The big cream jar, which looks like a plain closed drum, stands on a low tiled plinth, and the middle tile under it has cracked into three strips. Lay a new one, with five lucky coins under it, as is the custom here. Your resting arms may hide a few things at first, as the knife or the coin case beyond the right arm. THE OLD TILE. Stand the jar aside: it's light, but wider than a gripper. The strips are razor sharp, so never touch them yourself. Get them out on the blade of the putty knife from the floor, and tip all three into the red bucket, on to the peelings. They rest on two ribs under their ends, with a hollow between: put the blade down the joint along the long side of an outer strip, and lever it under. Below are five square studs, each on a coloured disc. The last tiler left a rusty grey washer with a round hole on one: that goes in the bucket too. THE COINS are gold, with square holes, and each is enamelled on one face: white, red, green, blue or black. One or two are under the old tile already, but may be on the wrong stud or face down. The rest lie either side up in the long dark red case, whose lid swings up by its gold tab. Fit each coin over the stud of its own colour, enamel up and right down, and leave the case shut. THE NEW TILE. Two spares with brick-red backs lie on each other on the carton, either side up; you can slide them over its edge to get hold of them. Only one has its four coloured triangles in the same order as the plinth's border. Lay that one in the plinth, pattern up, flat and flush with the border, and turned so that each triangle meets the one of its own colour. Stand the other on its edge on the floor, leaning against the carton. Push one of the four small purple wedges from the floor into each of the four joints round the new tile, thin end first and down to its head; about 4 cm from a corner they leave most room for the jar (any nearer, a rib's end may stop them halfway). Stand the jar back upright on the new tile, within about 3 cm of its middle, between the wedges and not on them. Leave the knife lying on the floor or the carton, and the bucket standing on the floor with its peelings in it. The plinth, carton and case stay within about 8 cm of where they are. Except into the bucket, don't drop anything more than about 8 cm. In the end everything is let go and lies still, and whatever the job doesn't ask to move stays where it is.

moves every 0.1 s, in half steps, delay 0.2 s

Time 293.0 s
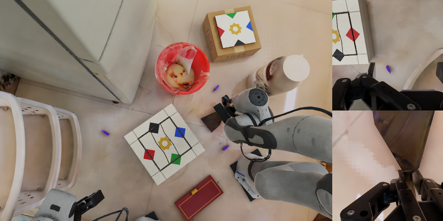C582 R591767285500600500444500583019e614609225 L450675202512599506414514451088e503620096

R482426493515502479490
R469404487527502460490
R461394481540504442490e480518326
R460392483541506441490
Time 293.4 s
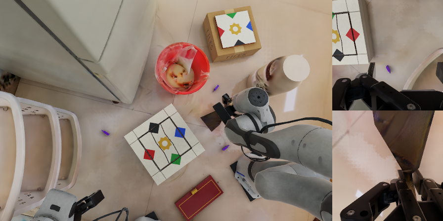C582 R588758285507600506443499582018e615608212 L450675202512599506414514451088e503620096

R447404482538506451490
R441410480534506458490
R439414470532504464490
R433420465530502470490
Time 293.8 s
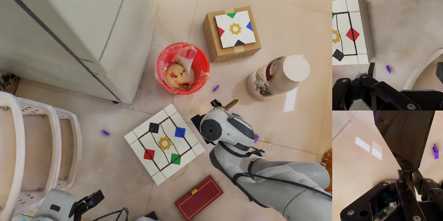C582 R576734280547581535445496583018e610613184 L450675202512599506414514451088e503620096

R427428466522502477490
R421434466517504480490
R419446472508506484490
R420456478504506485490
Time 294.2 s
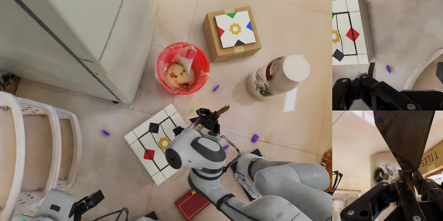C582 R563720273559565547444492582018e606615181 L450675202512599506414514451088e503620096

R442486483505504488490
R460506483506502489490e452512515
R477522484508500491490e453524475
R477520484506500492490
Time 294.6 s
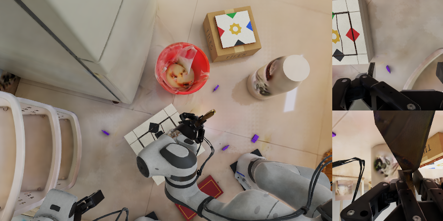C582 R548714268566558547446494584018e597614191 L450675202512599506414514451088e503620096

R485510490
R496502499
R502496504
hold
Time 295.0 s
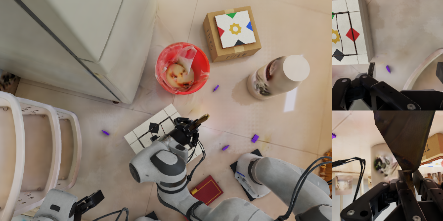C582 R545718265568554549445494583018e589618187 L450675202512599506414514451088e503620096

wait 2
R497504497
R492512494
R491520492
R491520495
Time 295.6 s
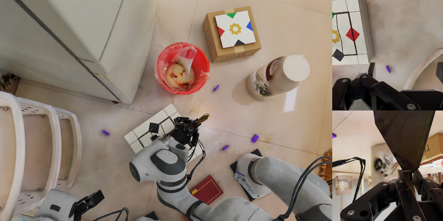C582 R545718265568554549445494583018e589618187 L450675202512599506414514451088e503620096

R491520495
R488522493
R494522498496500505490
R499520502492500509490
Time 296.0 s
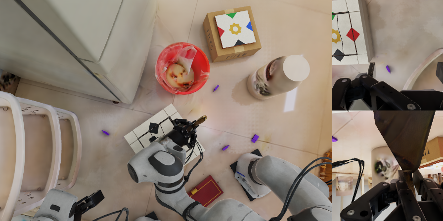C582 R543722264568554549445494583018e587620186 L450675202512599506414514451088e503620096

R509520508488500518490
R517520511485500521490
R520520511484498523490e559460554
R517520511485500521490e553472539
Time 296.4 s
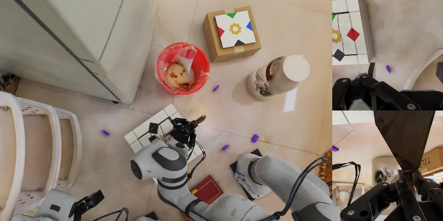C582 R543726265563563545446495584018e589617189 L450675202512599506414514451088e503620096

R512520507487500523490
R513520506485500524490
R512522505484498523490
R511520506485498521490
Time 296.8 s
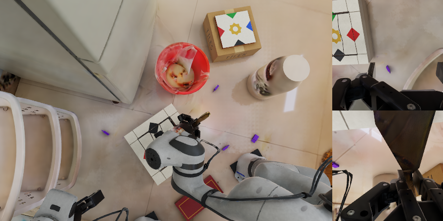C582 R546730267552577537447496584018e600612197 L450675202512599506414514451088e503620096

R507522504485500524490
R508522506484500526490
R506522505484500523490
R503524500485500521490
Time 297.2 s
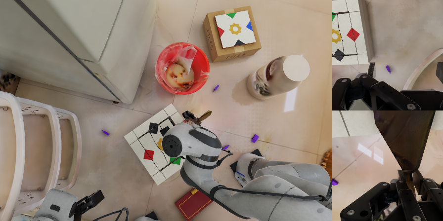C582 R548735268538589527447497585018e605611194 L450675202512599506414514451088e503620096

R496526499485500524490
R492528494485500524490
R489526491484500523490
R483524489484500523490
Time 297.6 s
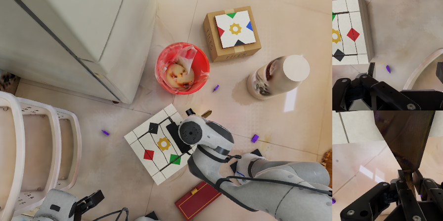C582 R549741268521597515447498585018e609610195 L450675202512599506414514451088e503620096

R479520488486500520490
R477518487489500517490
R485512490488500518490
R494510498485500524490
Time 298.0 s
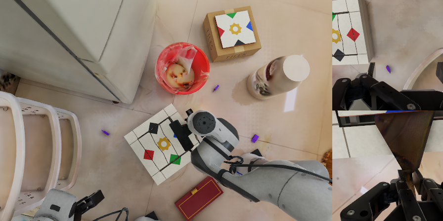C582 R546746266509599506447500585018e610609200 L450675202512599506414514451088e503620096

R500494503484500526490
R500478503485500524490
R499478502491500514490
R501490498
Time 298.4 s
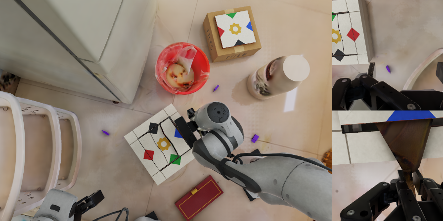C582 R545746265493600495447501585018e612608203 L449675202512599506414514451088e503620096

hold
hold
hold
hold
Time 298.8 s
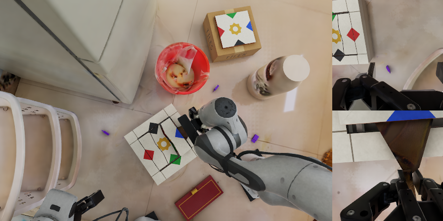C582 R545745265489599492447501585018e614608201 L449675202512599506414514451088e503620096

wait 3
R500482500
R500466500
R502438501
R503424505
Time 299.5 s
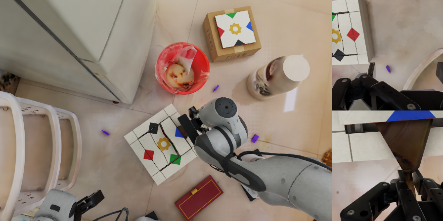C582 R544741266489599493447501585018e615609198 L449675202512599506414514451088e503620096

R508422535
R513428563
R517442586496500502490
R514446587
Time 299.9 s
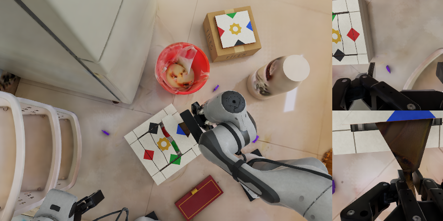C582 R545728270489599493448500585018e619610191 L449675202512599506414514451088e503620096

R514458590
R515464592
R516474596496498502490
R515476598
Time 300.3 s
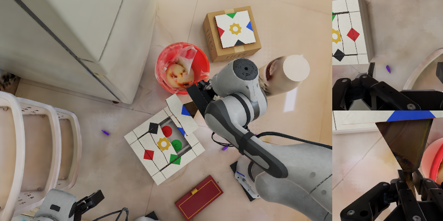C582 R550716292488599492448500585018e615608203 L449675202512599506414514451088e503620096

R517480599
R515484598499498502490
R514494600
R515498601497500503490
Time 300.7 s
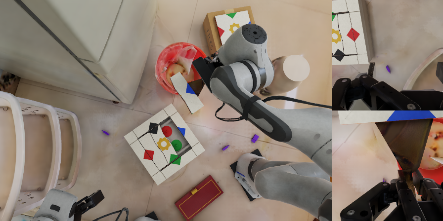C582 R553713311487599491448501585018e613608217 L449675202512599506414514451088e503620096

R514510600
R515518598
R511524587502498494490
R507522576507498488490
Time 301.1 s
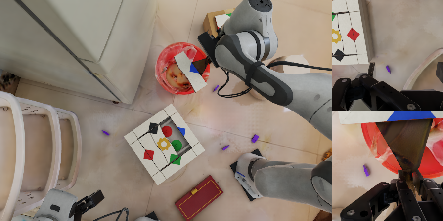C582 R557715336486599491448500585018e612611236 L449675202512599506414514451088e503620096

R496496536519500471490
R489476504529500459490
R483462486533500454490
R492468488531500456490
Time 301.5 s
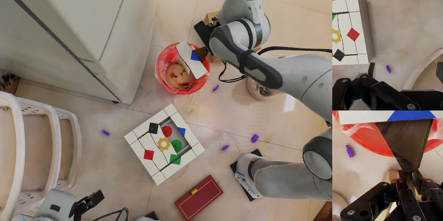C582 R559716346501600500447500585018e611615245 L449675202512599506414514451088e503620096

R500474497531500456490
R491472495531500456490
R486468491531502456490
R491468495531502456490
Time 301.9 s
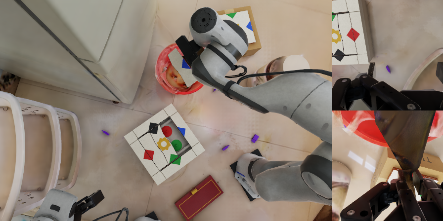C582 R556708343537589527446497584018e606614239 L449675202512599506414514451088e503620096

R496484499518500476490
R498498499504500495490e488502495
R518466497484500523490
R524434481470500540490
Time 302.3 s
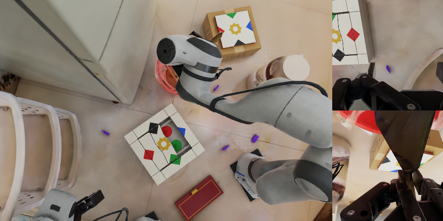C582 R554705342553576538446496584018e602614239 L449675202512599506414514451088e503620096

R511434426476498532490
R490474380489498514490
R467524351495498503490
R483524367495500506490
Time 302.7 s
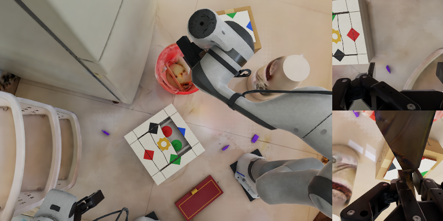C582 R557694334536590526447497585018e609610227 L449675202512599506414514451088e503620096

R491532379495500509490
R484544375496500507490
R482552374495500506490
R485556379495500506490
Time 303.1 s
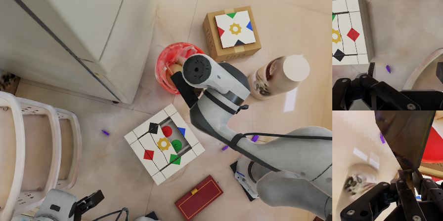C582 R552700306532592523446497584018e614608211 L449675202512599506414514451088e503620096

R486568388496500507490
R487576390496500507490
R485584405495500506490
R486586419496500505490
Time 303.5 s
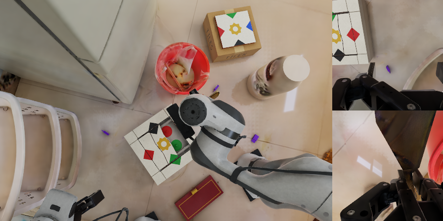C582 R548715277528594520446498584018e619608200 L449675202512599506414514451088e503620096

R490580453
R491570480
R494536501
R497510500
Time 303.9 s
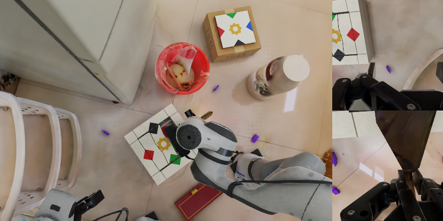C582 R546731266526595519446498584018e618608200 L449675202512599506414514451088e503620096

R500492500
R503496497
hold
hold
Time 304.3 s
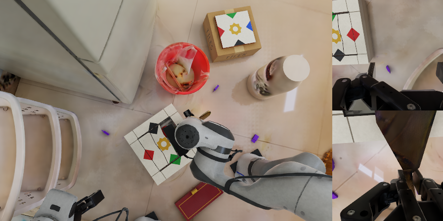C582 R546733267526595519447498584018e616608202 L449675202512599506414514451088e503620096

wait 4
R498508499
R497516497499500502490
R494522498
R493524499497500503490
R494522501
R496522502500498503490
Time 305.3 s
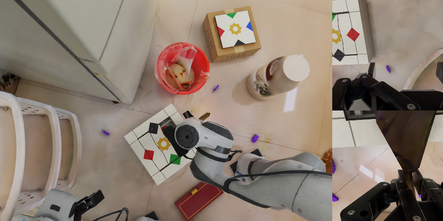C582 R545736265525595517446499584018e615608203 L449675202512599506414514451088e503620096

R493520499499498504490
R491520495496500505490
R485522490492500509490
R479522488491500514490
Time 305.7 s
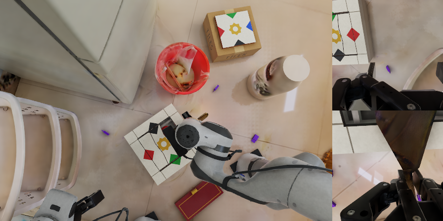C582 R544740264522596516446499584018e614608206 L449675202512599506414514451088e503620096

R476518485491500514490
R476512482492500509490
R473510483494500508490
R474510484494500508490
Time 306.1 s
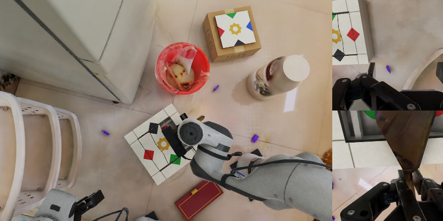C582 R540743262515598511446499584018e613608208 L449675202512599506414514451088e503620096

R473508483495500506490
R473506483496500505490
R480506489494500511490
R490508497490500515490
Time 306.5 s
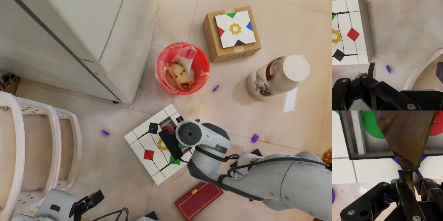C582 R535745258511599507446500584018e612608209 L449675202512599506414514451088e503620096

R500506503486500520490
R503500503485500521490
R502494501485500521490
R502492501485500521490
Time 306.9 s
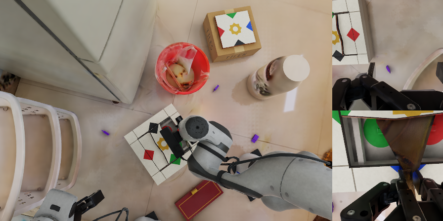C582 R534746257500600499446500584018e612608210 L449675202512599506414514451088e503620096

R498494499491500514490
hold
hold
hold
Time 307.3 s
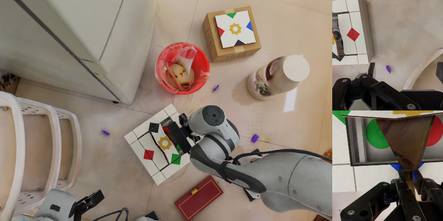C582 R534744257488599491446501584018e616607209 L449675202512599506414514451088e503620096

R502500504
hold
hold
hold
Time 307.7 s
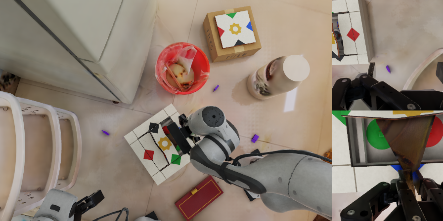C582 R534744257488599491446501584018e616607209 L449675202512599506414514451088e503620096

hold
R500484500
R500466500
R502440501
R503426505
R516424534498506499490
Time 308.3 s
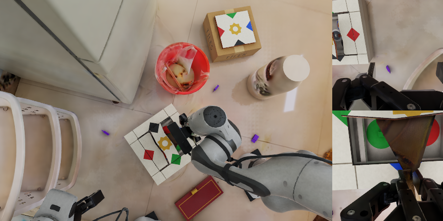C582 R534740258488599492446500584018e619607206 L449675202512599506414514451088e503620096

R527430558498510499490
R535440578497512500490
R532446578497512500490
R534456582499512502490
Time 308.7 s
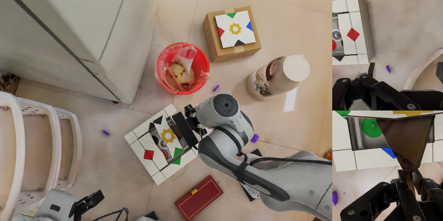C582 R539723269487599492452500588018e625608200 L449675202512599506414514451088e503620096

R535464586499512502490
R537476590497514500490
R535480593497514500490
R535484593499512502490
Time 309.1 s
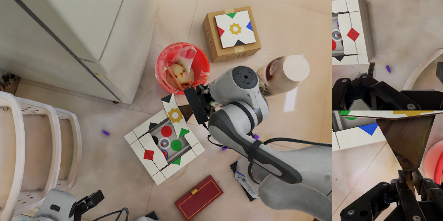C582 R546715285485599494461500592018e625608202 L450675202512599506414514451088e503620096

R537486593499512502490
R537494593497514500490
R535500596497514500490
R533514595499514502490
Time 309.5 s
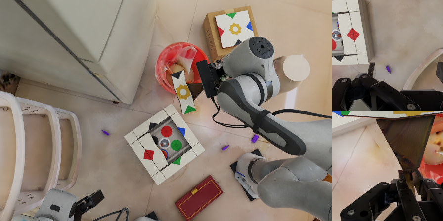C582 R555712307483598495473500596018e621607212 L450675202512599506414514451088e503620096

R536524592499514502490
R528526580501512493490
R518524572503510484490
R499498538506506464490
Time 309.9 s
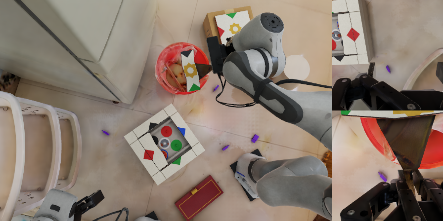C582 R563715324483599496483501599018e617608223 L450675202512599506414514451088e503620096

R491478511509500451490
R482462493509500445490
R487468497509502448490
R492476506508502447490
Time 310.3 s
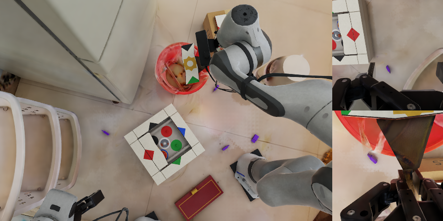C582 R563714331511599503485499599018e611610231 L450675202512599506414514451088e503620096

R486472504510500446490
R484466500509500448490
R486466499509500448490
R490484502504502470490
